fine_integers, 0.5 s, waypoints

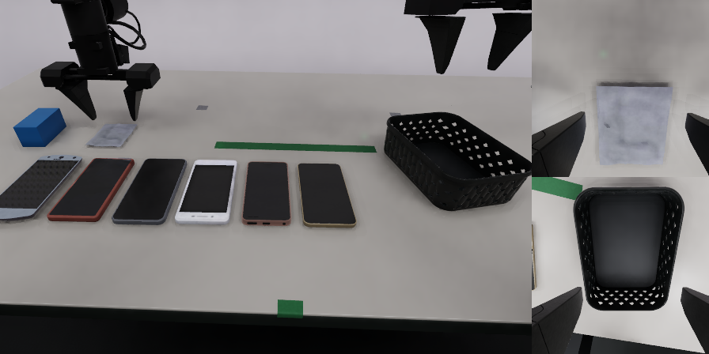R 355 -258 168, -14 -4 -99, 22 -98 1, 79. L 455 307 35, 0 0 -100, -1 -100 0, 77. Camera -100 10 302, 81 1 -59, 2 -100 1
35546,-25809,16833,30928,3441,-2218,7904,45470,30680,3518,-31396,114,5,7704

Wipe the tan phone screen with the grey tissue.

35551,-25809,16863,30932,3439,-2189,7979,45289,30662,1207,-31394,109,83,7806
